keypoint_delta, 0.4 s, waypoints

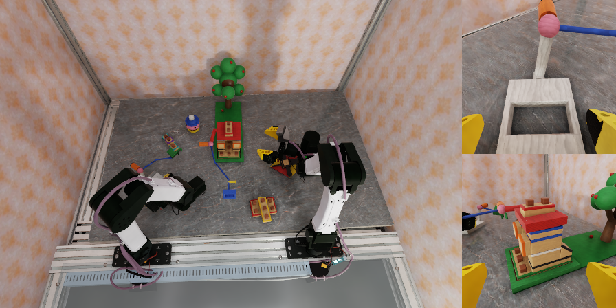R 132 830 562, -93 4 36, 36 1 93, 92. L -290 918 398, -72 50 49, 57 2 82, 93. Camera 956, 0 85 52, 100 0 0

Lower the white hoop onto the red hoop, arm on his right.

R500500500502500504498500496 L491521509504499505499501497
